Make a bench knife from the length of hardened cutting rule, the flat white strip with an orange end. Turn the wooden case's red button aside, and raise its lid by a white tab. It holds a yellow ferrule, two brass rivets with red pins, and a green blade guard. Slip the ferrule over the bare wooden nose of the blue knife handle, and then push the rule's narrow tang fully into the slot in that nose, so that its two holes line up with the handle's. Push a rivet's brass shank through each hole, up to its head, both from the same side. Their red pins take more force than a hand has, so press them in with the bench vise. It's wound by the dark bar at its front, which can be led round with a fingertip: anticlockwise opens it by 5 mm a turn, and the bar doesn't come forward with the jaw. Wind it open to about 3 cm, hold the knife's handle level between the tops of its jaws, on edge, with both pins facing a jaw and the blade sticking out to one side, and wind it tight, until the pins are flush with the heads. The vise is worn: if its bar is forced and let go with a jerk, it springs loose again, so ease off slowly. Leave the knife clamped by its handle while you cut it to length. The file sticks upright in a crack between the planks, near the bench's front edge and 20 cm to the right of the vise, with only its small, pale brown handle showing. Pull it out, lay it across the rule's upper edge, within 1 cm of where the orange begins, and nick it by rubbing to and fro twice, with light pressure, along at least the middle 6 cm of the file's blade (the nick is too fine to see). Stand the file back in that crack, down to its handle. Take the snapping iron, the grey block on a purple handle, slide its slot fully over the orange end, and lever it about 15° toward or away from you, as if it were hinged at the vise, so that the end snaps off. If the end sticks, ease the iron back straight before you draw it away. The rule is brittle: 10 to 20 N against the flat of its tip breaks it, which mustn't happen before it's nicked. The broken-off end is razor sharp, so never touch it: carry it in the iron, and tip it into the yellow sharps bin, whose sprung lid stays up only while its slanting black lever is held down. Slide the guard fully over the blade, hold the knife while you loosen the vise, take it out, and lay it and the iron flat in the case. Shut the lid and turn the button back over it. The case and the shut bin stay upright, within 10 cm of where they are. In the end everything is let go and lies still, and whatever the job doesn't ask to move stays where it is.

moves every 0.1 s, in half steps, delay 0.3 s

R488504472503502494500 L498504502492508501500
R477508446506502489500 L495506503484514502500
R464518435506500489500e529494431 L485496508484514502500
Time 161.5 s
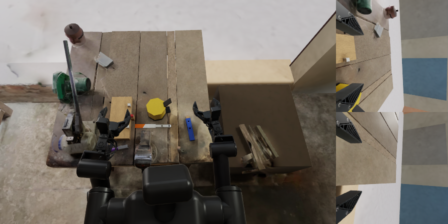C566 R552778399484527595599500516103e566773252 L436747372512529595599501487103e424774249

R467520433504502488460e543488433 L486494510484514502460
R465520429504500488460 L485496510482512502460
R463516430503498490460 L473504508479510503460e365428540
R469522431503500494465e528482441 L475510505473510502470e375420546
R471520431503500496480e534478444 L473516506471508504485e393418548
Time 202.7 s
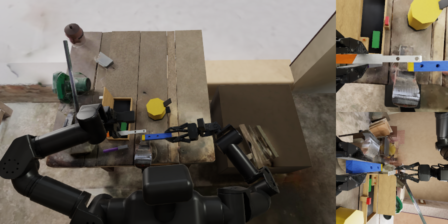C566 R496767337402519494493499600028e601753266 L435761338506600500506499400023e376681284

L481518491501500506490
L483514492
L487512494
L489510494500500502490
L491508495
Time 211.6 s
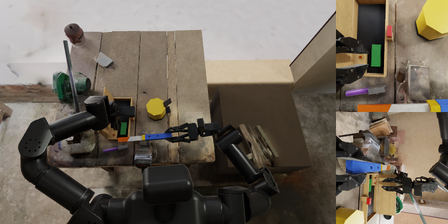C566 R496767337402519494493500600028e601753266 L430782356502600501501501400025e386678296

L484524502498502500500
L488520502
L488516502
L490514501
L490514503500502500500
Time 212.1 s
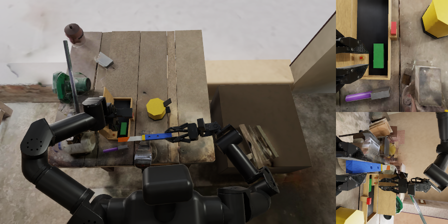C566 R496767337402519494493500600028e601753266 L426788357503600501499501400025e384681296

L490514503
L490512501
L494508499
L498504500
hold
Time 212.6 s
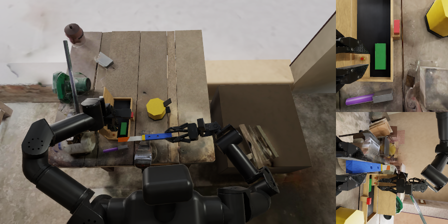C566 R496767337402519494493500600028e601753266 L424791358503600500498500400025e384683296

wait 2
L494512501
L490522501
L488524498
L492520499
L494512499
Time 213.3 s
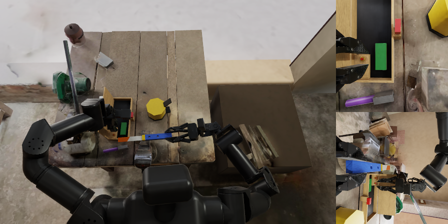C566 R496767337402519494493500600028e601753266 L423793358503600501498501400025e384683296

L496512499
L498514500
L498516500
L500516500
L500510500
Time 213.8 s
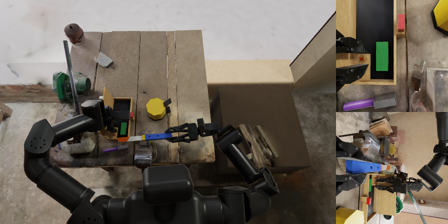C566 R496767337402519494493500600028e601753266 L421797358503600500499500400025e384685297

hold
hold
hold
L500500500500502500494
L500500500500500500494
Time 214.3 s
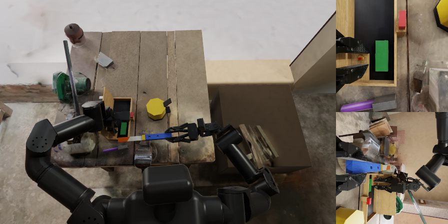C566 R496767337402519494493500600028e601753266 L421799358503600500499500400025e384687297

L500500500500500500488
L500500500500500500489
L500500500498500500490
L500500500498500500492
L500500500500500500493
L500500498500500500495
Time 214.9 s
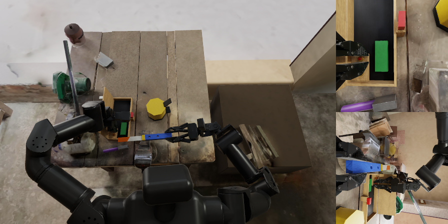C566 R496767337402519494493500600028e601753266 L421799358503600500498500400013e384687297

L500500498500500500504
hold
hold
hold
hold
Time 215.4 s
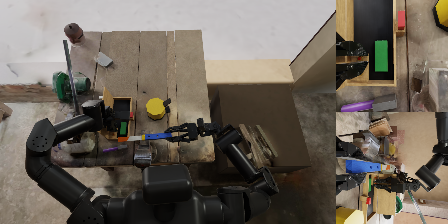C566 R496767337402519494493500600028e601753266 L421799358503600500498500400013e384686297

L500480498
L500462500
L521440495500496498500
L542428488502492498500
L565416485504492499500
L573412484504492499500
L579412484505494497500e514474504
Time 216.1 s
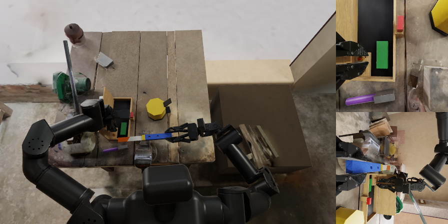C566 R496767337402519494493500600028e601753266 L423791356503600499501499400013e384683296

L577412484505494497500e517478508
L579416480503492496500
L579416480502492498500
L584422479504494499500
L588430476504494499500
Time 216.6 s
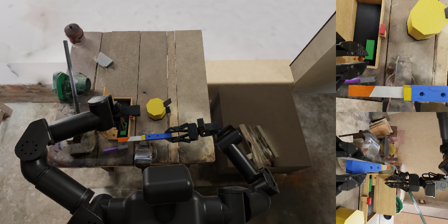C566 R496767337402519494493500600028e601753266 L441771350505600501510501401013e387675296

L582456473500496500500
L576478476
L566492475
L543494484e539470509
L532504486498500502500e536466503
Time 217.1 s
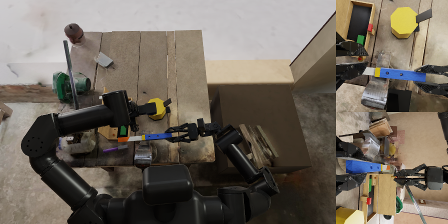C566 R496767337402519494493500600028e601753266 L461755344505600503517502401013e398668302

L523508491
L528510490
L523510491
L521510491498502500500e526478500
L517508492e527474496
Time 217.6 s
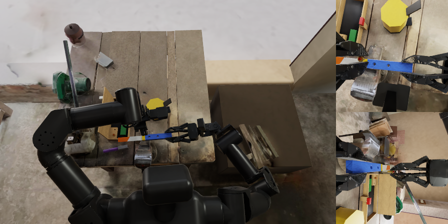C566 R496767337402519494493500600028e601753266 L471756339504600502517501401013e407663306

L509502495
L511504495
L513506494498500502500
L515506494e522488501
L510504497e514488498
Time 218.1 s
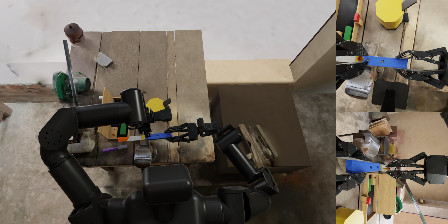C566 R496767337402519494493500600028e601753266 L475758337504600501516501401013e412660306

hold
hold
hold
hold
hold
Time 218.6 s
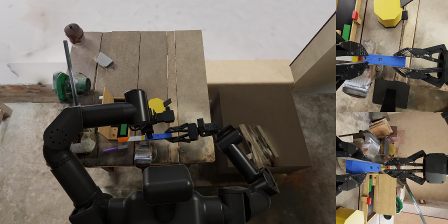C566 R496767337402519494493500600028e601753266 L477759336503600500516500401013e415659306

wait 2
L498504498
L494510497
L492514497
L493514495
L496514497
L498516498
L498518498
L499514496
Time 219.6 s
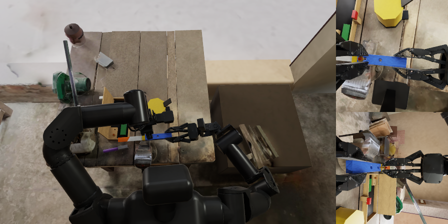C566 R496767337402519494493500600028e601753266 L476761336504600501516500401013e414660307

L499514496
L499516496
L499518496
L501512496
L501506496
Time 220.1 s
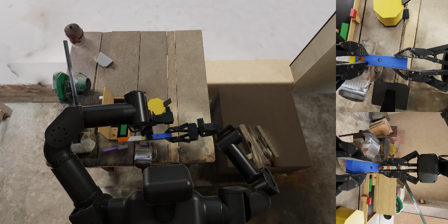C566 R496767337402520494494499600028e601753266 L476764336504600501516500401013e414661308

hold
hold
hold
L498502498500502500514
L498502498500502500512
L500500500500500500509
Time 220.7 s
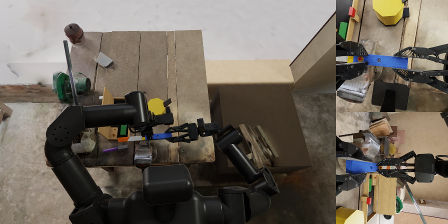C566 R496767337402520494494499600028e601753266 L476766336504600501516500401013e414662308

hold
hold
hold
hold
L488480511
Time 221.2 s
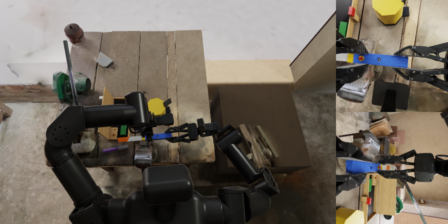C566 R496767337402520494494500600028e601753266 L476766335504600501516500401023e414662308

L479460521
L464464542
L453478550502498500500
L445488549500496502500
L466492530
L464500525
L449506533
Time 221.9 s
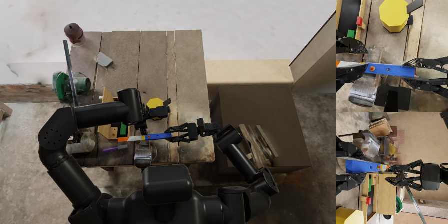C566 R496767337402519494493500600028e601753266 L468760343503600500515500401024e409662305

L435510536
L436522524500502500500
L438534514500504500500
L437542504498506500500
L462526501
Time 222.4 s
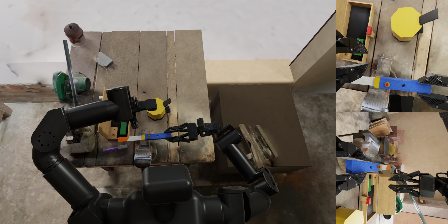C566 R496767337402519494493500600028e601753266 L456762352503600501515500401024e403663303

L465530493498504500500
L459542492500508500500
L445554487498506500500e454540482
L467534488e469532490
L470536484496504497500
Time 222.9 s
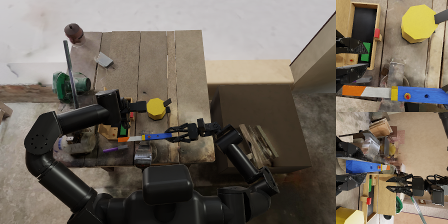C566 R496767337402519494493500600028e601753266 L444770354503600501510501400024e395668299

L461546489500508500500
L452554483498506500500
L470536486
L473528488498504500500
L477526491
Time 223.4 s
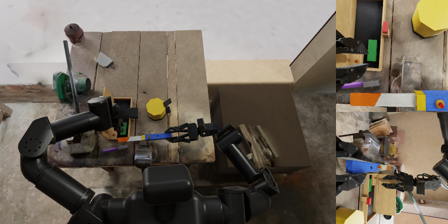C566 R496767337402519494493500600028e601753266 L434780352503600501504501400024e387675296

L475526489498502500500
L481522491500504500500
L485518494
L489514494
L490512497500502498500
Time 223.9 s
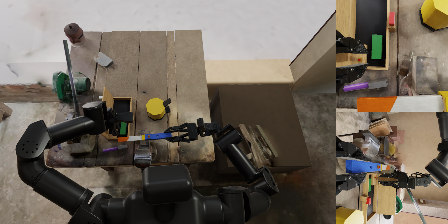C566 R496767337402519494493500600028e601753266 L427787350503600500501500400024e383678293

L488512496e489514490
L486512496498502500500
L489512494
L492506499
L496502499
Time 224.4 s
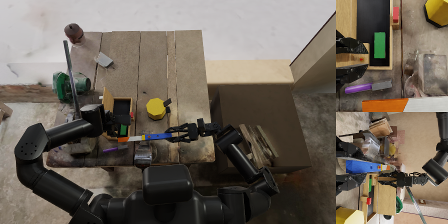C566 R496767337402519494493500600028e601753266 L424791349504600501499501400024e381680291

hold
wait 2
L494512501
L490522501
L490524501
L492520501
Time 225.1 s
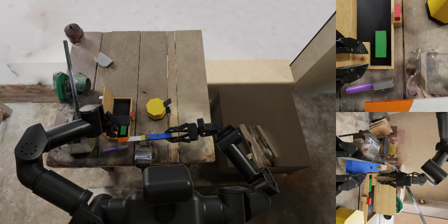C566 R496767337402519494493500600028e601753266 L423792349504600500498500400024e381681291

L494512501
L496512499
L498514500
L498516500
L500516500
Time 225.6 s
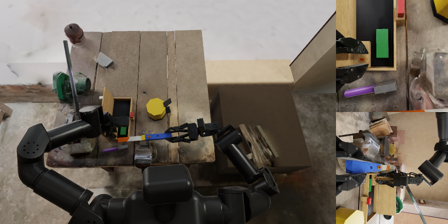C566 R496767337402519494493500600028e601753266 L421796349504600500498500400024e381683292

L500510500
hold
hold
hold
L500500500500500500494
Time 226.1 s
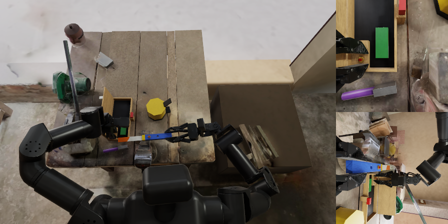C566 R496767337402519494493500600028e601753266 L421799349504600500498500400024e381684293

L500500500500500500494
L500500500500500500488
L500500500500500500489
L500500500500500500491
L500498502502500500493
L500498502502500500495
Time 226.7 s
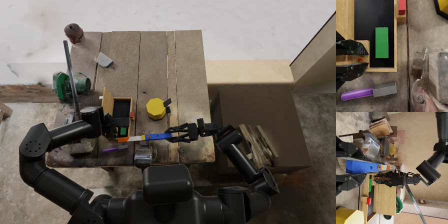C566 R496767337402519494493500600028e601753266 L421799349504600500498500400015e381685293

L500500502502500500495
L500500502500500500504
hold
hold
hold
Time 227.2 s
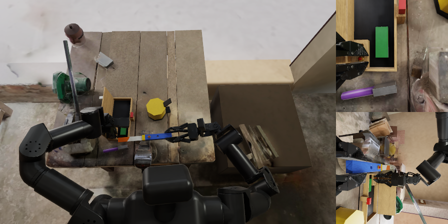C566 R496767337402519494493500600028e601753266 L421799349503600500498500400013e381684293

hold
L500480502
L502462502
L524440505502496500500
L546430506502494498500
L569420509504494499500
L577418510504492499500
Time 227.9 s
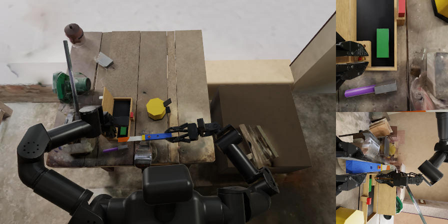C566 R496767337402519494493500600028e601753266 L421795349503600499499499400013e381682292

L583416511504492499500
L581418511504492501500e536476529
L581418511504492501500e540478530
L586422508502492498500
L586426508502492498500
